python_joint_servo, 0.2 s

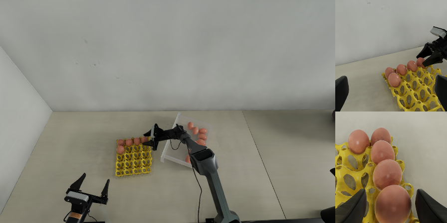R joints 21 146 -109 81 58 -114, 461 68 65, 5 90 -43, 100 -6 -2, 54. L joints -9 1 0 -21 10 28, 182 254 215, 97 -21 -12, -22 -97 -13, 99. Camera -49 -26 968, 63 -4 -78, -3 -100 3
right.servo_j([0.363, 2.555, -1.904, 1.407, 1.016, -1.998])
right.gripper.move(0.054)
left.servo_j([-0.160, 0.020, 0.006, -0.366, 0.179, 0.489])
left.gripper.move(0.099)

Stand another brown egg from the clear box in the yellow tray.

right.servo_j([0.347, 2.474, -1.891, 1.356, 1.041, -1.927])
right.gripper.move(0.056)
